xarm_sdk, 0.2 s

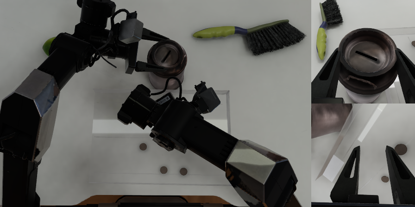R 278 -35 105, 39 -12 -91, -80 -53 -28, 35. L 406 -7 151, -10 -96 -26, -99 10 0, 67. Camera 103 1 876, 25 1 -97, 0 -100 -1
right.set_servo_cartesian([278.4, -35.5, 104.6, -163.1, -17.6, -61.7])
right.set_gripper_position(309)
left.set_servo_cartesian([406.0, -6.7, 151.5, 179.7, -74.9, -95.7])
left.set_gripper_position(591)

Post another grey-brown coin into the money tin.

right.set_servo_cartesian([266.0, -27.5, 87.4, -168.8, -24.4, -54.1])
right.set_gripper_position(314)
left.set_servo_cartesian([406.1, -6.6, 151.5, 180.1, -74.9, -96.0])
left.set_gripper_position(531)
